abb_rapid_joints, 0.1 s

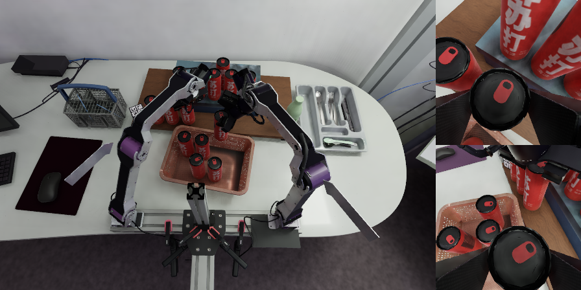R joints 27 96 89 -55 -22 -35, 329 -56 236, 21 52 -83, 92 -38 -1, 55. L joints -33 125 122 -72 -26 -59, 437 92 190, 43 24 -87, 49 -87 0, 55. Camera -158 -47 940, 47 0 -88, 1 -100 0
T_ROB_R: MoveAbsJ [27.2,95.7,88.7,-55.0,-21.8,-34.8], vmax, fine, tool0;
T_ROB_R: g_MoveTo 54.9;
T_ROB_L: MoveAbsJ [-33.4,125.4,122.3,-72.4,-26.4,-58.8], vmax, fine, tool0;
T_ROB_L: g_MoveTo 54.9;

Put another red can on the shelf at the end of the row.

T_ROB_R: g_MoveTo 13.8;
T_ROB_L: MoveAbsJ [-33.1,124.3,117.4,-68.8,-26.1,-58.0], vmax, fine, tool0;
T_ROB_L: g_MoveTo 13.6;
